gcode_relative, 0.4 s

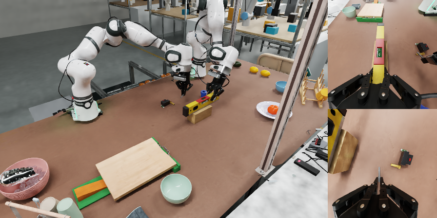R 265 97 86, 5 -7 -100, -92 -40 -2, 10. L 460 153 118, 2 -57 -82, -100 -1 -2, 33. Camera 1270 -850 857, -67 51 -55, 61 79 -1

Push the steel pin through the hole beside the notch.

T1 G91 G1 X25.6 Y-13.1 Z11.7 A-1.0 B-0.5 C15.6 S0.1
T2 G91 G1 X0.0 Y0.0 Z0.0 A0.0 B0.0 C0.0 S0.2
